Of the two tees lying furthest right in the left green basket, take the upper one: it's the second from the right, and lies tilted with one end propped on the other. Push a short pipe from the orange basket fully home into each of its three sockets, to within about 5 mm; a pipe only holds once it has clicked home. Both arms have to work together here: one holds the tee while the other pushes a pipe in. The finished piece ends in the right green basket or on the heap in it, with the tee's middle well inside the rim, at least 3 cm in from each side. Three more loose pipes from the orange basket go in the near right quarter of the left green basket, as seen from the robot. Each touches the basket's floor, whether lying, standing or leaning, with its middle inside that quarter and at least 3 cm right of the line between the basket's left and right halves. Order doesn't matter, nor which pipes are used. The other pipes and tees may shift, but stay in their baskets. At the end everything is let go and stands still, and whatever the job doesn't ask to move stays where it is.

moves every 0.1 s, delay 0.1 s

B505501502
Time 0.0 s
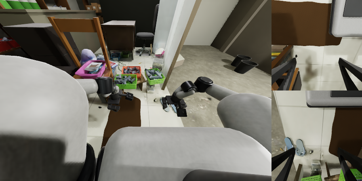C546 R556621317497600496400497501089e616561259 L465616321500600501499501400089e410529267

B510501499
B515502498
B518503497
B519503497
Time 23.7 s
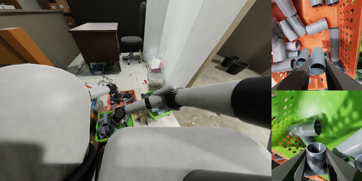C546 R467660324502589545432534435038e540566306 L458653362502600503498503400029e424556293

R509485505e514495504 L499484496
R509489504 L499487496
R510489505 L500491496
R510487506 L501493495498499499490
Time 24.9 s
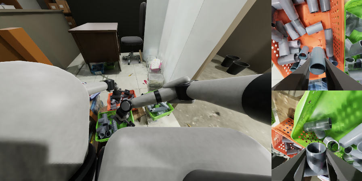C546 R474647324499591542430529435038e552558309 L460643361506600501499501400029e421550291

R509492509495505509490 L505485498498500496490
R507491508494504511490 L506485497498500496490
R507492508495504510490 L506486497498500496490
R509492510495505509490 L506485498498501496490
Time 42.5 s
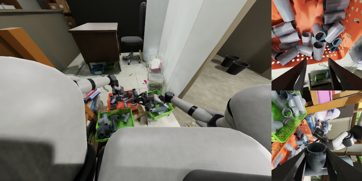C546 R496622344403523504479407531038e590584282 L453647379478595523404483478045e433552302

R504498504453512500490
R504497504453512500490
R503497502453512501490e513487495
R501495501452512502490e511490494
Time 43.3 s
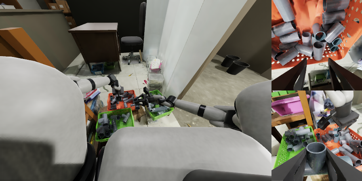C546 R496624344403525504510523597038e598573282 L453647379478595523404483478045e433552302

R499495502494501500490
R499496502
R499497503
R499497502
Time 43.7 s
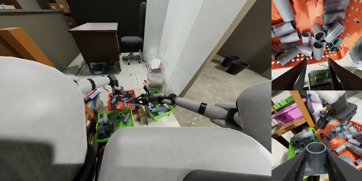C546 R497623344403525504513537592038e598571282 L453647379478595523404483478045e433552302

R499497501
R499498501
R499498501
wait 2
L497505501
L494511502499501500500
L495515502
L502515502
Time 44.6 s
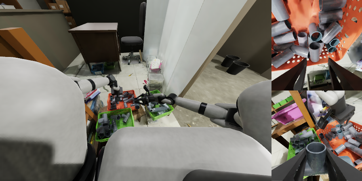C546 R497623344403525504513536592038e598571283 L450650380477595523404482477045e434553302

L505514503
L502513504
L501513503
L503512503
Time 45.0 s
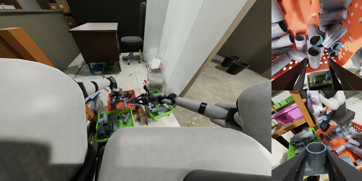C546 R497623344403525504513536592038e598571283 L449655381477595523404482478045e437556304

L504511502
L504510503
L503510503
L504509502
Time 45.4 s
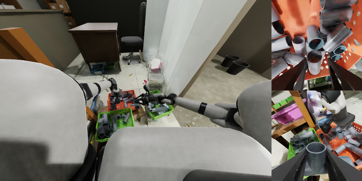C546 R497623344403525504513536592038e598571283 L448659382477595523404482478045e440559305

L505506501
L505504501
L504502502500500499460
L504501501500501499460
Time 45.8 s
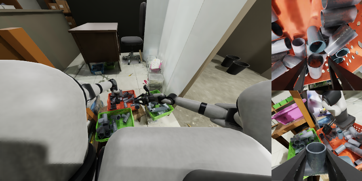C546 R497623344403525504513536592038e598571283 L448661382477595522404482478037e443560306

L503501500500501499471
L503501500500501500472
L503500500500501500472
L502500500500501500472
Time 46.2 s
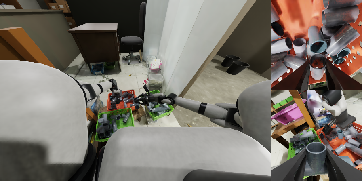C546 R496623344403525504513536592038e598571283 L448661382478595522404483478029e442560306

L503478498
L504456495
L507451484501501496490
L509460470500502492490
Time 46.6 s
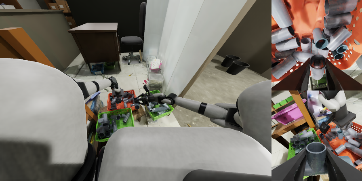C546 R496623344403525504513536592038e598571283 L453652379482596522403486481029e436555303

L508476463498502493490
L505484467498502495490
L508482473500501495490
L506486484500500496490
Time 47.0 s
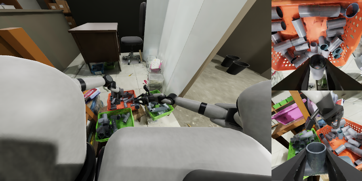C546 R496623344403525504513536592038e598571283 L459642366493598520401496486029e424545295

L506487482500501496490
L511485476499502494490
L515482471499502492490
L508487483500500495490
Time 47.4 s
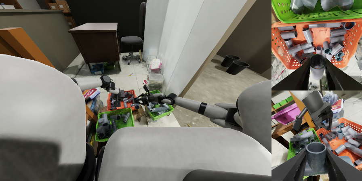C546 R496623344403525504513536592038e598571283 L463637356501598519401503490029e419539290

L507487482499500495490
L512485476499501494490
L516482471499502493490
L509487482500501495490
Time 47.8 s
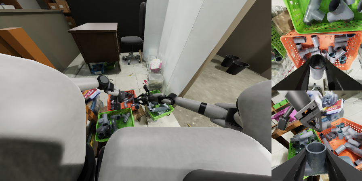C546 R496623344403525504513536592038e598571283 L468631347509598518401511493029e416534284

L508487482499500495490
L513485476499501494490
L517483471499502492490
L510488482499500495490
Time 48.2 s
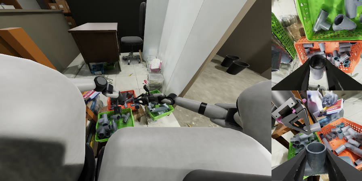C546 R496623344403525504513536592038e598571283 L474626338518597516402518496029e414530279

L510491483499500495490
L518490478499502493490
L523489471499503492490
L524493475499502493490
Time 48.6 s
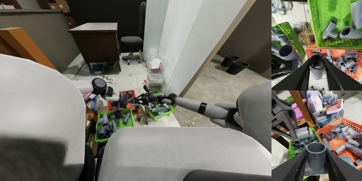C546 R496623344403525504513536592038e598571283 L480622328527595513404527499029e412527275

L525496478499502494490
L527498478499502493490
L518500484499501495490
L516502487499501496490
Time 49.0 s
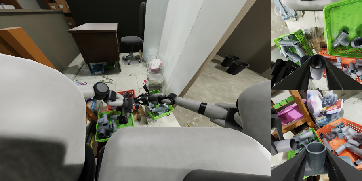C546 R496623344403525504513536592038e598571283 L490621319536593510407536502029e412527274

L519502489500501495490
L522502484499502494490
L519501487499502495490
L515500491500501496490
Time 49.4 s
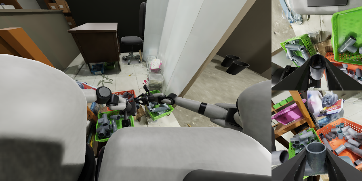C546 R496623344403525504513536592038e598571283 L496622314541591509409541503029e412529274

L510500494
L506502500e504498507
L504503506e505498509
L503501510
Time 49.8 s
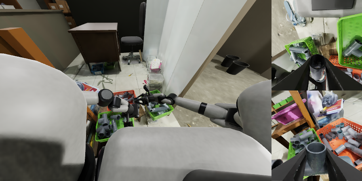C546 R496623344403525504513536592038e598571283 L499623312544590507410543505029e412530276

L503500508
L503500507
L502501507
L503501506
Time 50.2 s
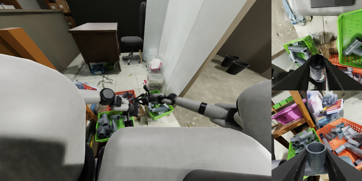C546 R496623344403525504513536592038e598571283 L500623314543590508410543505029e413531278

L503501505
L502500502
hold
L501499501
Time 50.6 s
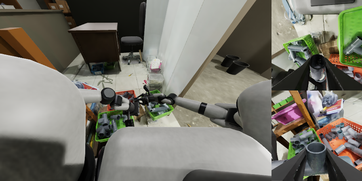C546 R496623344403525504513536592038e598571283 L500624316543590508410543505029e414531279

L501499501
L501499501
hold
hold
L501502506501498500490
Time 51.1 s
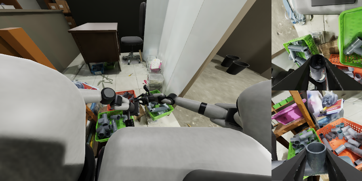C546 R496623344403525504513536592038e598571283 L500624316544590508410543505029e414532279

L501505511502496500490
L501505511501497500490
L500505507
L500505504
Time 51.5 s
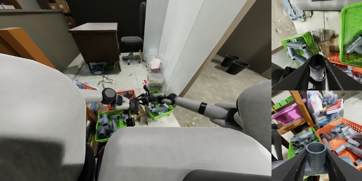C546 R496623344403525504513536592038e598571283 L501625319544589511410544502029e414533280

L500505501
L499504500499500501490
L499504499497499501490
L499501500490498502490
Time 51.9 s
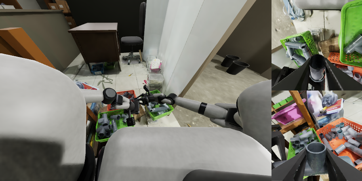C546 R497623344403525504513536592038e598571283 L501627320544589510410544501029e415534281

L500498501484498503490
L500497505484499504490
L500497507486499503490
L500500511493500502490
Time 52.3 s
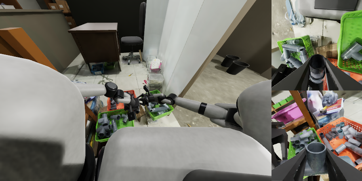C546 R496623344403525503513537592038e598571283 L501626322542591493410541488029e417536286

L501503513
L501505512
L500506513
R499500497 L500506510
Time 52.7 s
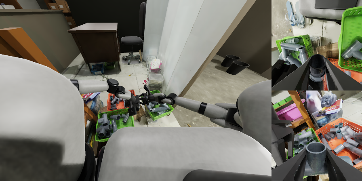C546 R497623345403525505514536592038e599571283 L502626326541590489409540487029e420538289

R498499497 L499505509
R496498496 L497504511
R495497496 L496503510502499502490
R494496494 L496503509502498503490
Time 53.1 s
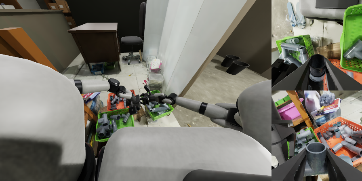C546 R498624346404527506516536592038e599571283 L503627328542590487410541488029e421539291

R494496494 L495501506502498503490
R494496494 L495501504502498503490
R494496494 L496500502502499502490
R494496494500498502490 L497499500
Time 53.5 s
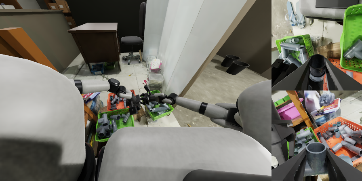C546 R498624346404527506516536592038e599571283 L503627328542590488409540487029e421539291

R494496494 L496499498
R495497495 L496500501
R497498496 L497501503
R498499498 L497501503
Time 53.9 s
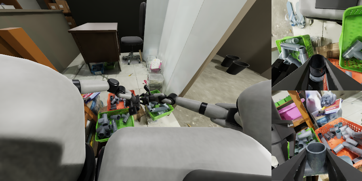C546 R497623345404526505514536592038e599571283 L502627327542590488409540487029e420539290

R498499498 L498501502
R498499498 L497501502
R498499499 L497502503
R498499499 L497502503
R498499499 L498501503
R498499499 L498502503
R499499499 L498501503
R499499499 L498501503
R498499499 L498501503
R498499499 L498501503
R499499499 L498501503
L498502503
R498499499 L498501503501499502517
R498499499 L498501503501499502517
L498501503501499502515
R503502503 L497502502
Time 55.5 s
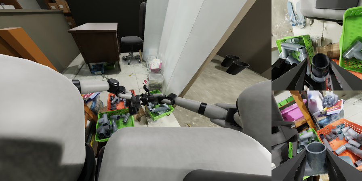C546 R496622344403524504512536593038e598571283 L502626327542590488409540487043e420539290

R503502503 L496502502
R503501503 L496502503
R503501503 L497502503
R503501503 L487485506
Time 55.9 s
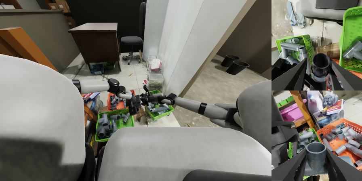C546 R496622344403524504513536593038e598571283 L503626327541590488409540487044e420538290

R503501502 L477468509
R503503502 L469473515502493504500
R503503502 L469489516502487507500
R503503502 L472502513500485508500
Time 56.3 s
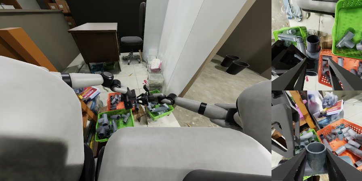C546 R496622344403524504512536593038e598571283 L493619334536593496408535482044e418531286

R503503501 L473506512500486508500
R502502501 L484503507500492504500
R501502501 L485507507499491504500
R501501501 L480512513500487506500
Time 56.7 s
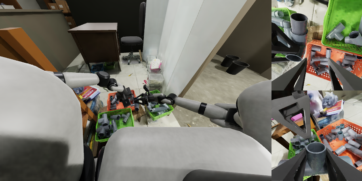C546 R496622344403524504513536592038e598571283 L483620340527596504409526467044e417529284

L485510508499491504500
L489513506499492504500
L485518513499488506500
L491515508499492504500
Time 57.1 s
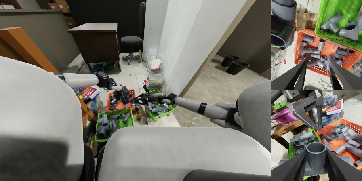C546 R496622344403524504513536592038e598571283 L475624348516598510414519452044e417530285

L493514508499492504500
L487517515500488506500
L492514509500492504500
L492515508500492504500
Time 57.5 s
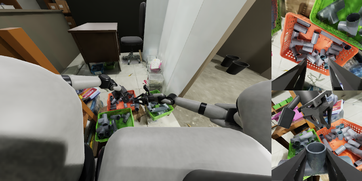C546 R496622344403524504513536592038e598571283 L468631354506599513421512439044e419533288

L487517516500489506500
L491515511499492504500
L492515511500492504500
L487517517501489506500
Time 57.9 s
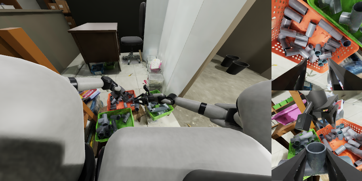C546 R496622344403524504513536592038e598571283 L462636360496599514430507429044e421537291

L493514512501492504500
L495514510500493504500
L492515513500491505500
L492514513500491504500
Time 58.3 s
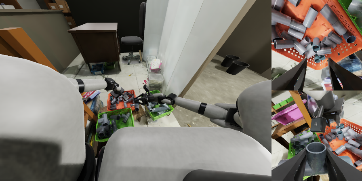C546 R496622344403524504513536592038e598571283 L456641367485598515440503420044e424542294

L496515506500495502500
L499515504500498501500
L501514502499499500500
L502511502500499499500
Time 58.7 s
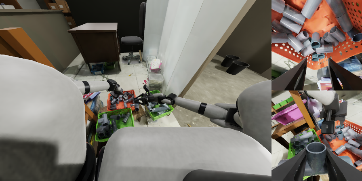C546 R496622344403524504513536592038e598571283 L452646371479597514447501415044e427547297

L503508502
L502508501500500500500
L503507502
L505506502500500499500
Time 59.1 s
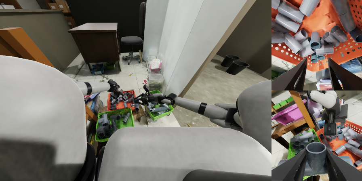C546 R496622344403524504513536592038e598571283 L451649372477596514449500414044e428549298

L504506501
L503507501500500499500
L503506500
L505504500
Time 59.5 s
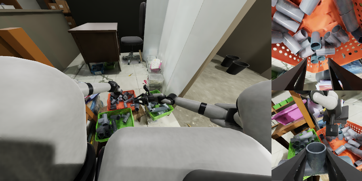C546 R496622344403524504513536592038e598571283 L450651372476596514450500413044e429551299

L506502500
L506501500
L505501500
L505501500
L504501500
L503501499
